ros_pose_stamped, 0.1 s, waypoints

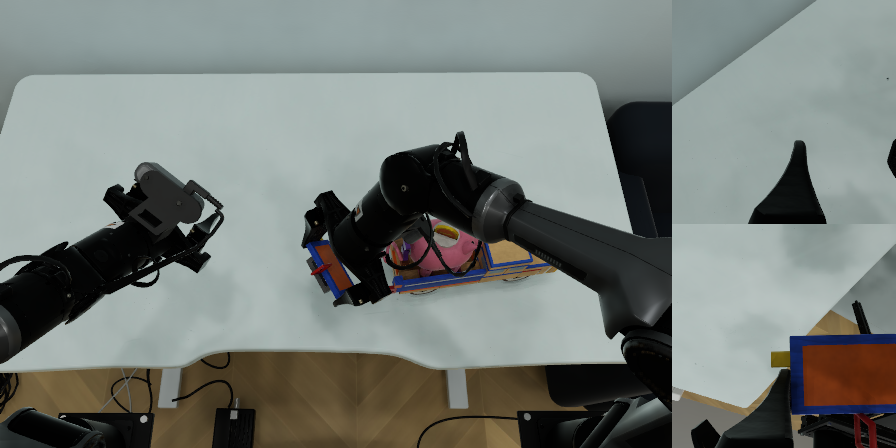R 215 11 212, -12 42 -90, -87 -48 -11, 81. L 296 194 230, 71 -32 -63, -56 -79 -23, 60. Camera -3 6 854, 40 -1 -92, 0 -100 1
right_pose: {position: {x: 0.2152, y: 0.0108, z: 0.2121}, orientation: {x: -0.846, y: 0.482, z: 0.161, w: 0.158}}
right_gripper: {position: 0.0806}
left_pose: {position: {x: 0.2962, y: 0.1943, z: 0.2302}, orientation: {x: 0.844, y: -0.322, z: 0.429, w: 0.024}}
left_gripper: {position: 0.0603}

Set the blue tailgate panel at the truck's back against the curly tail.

right_pose: {position: {x: 0.2009, y: 0.0004, z: 0.2024}, orientation: {x: -0.788, y: 0.551, z: 0.187, w: 0.201}}
right_gripper: {position: 0.0399}
left_pose: {position: {x: 0.2765, y: 0.1531, z: 0.2339}, orientation: {x: 0.804, y: -0.386, z: 0.446, w: 0.079}}
left_gripper: {position: 0.0587}
